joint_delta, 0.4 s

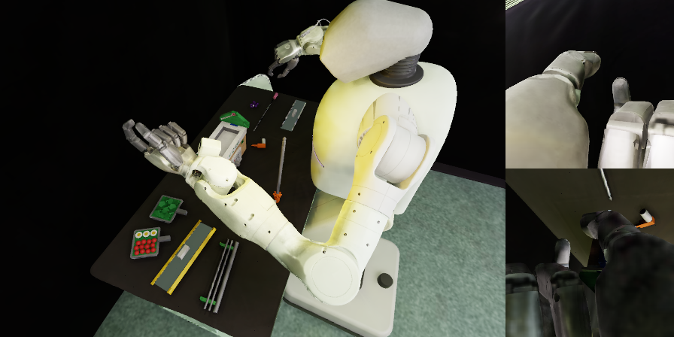R joints -15 -72 107 100 -134 -3 33, 430 -399 217, 34 17 -93, -85 -38 -38, 22, tips -31 -81 198, -27 -107 197, -15 -76 100, 4 -80 92, 22 -87 79. L joints 26 -59 73 105 47 7 19, 523 371 502, 30 11 95, 91 -32 -25, 25, tips -33 87 194, -32 119 193, -12 79 98, 5 80 91, 24 86 80. Camera 148 690 863, 22 -61 -76, -94 -34 0

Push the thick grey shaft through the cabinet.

R500500500500500500500503t500499500i500501500l500500500 L515499493490267559464501t500500500i500500500m500500500r500500500
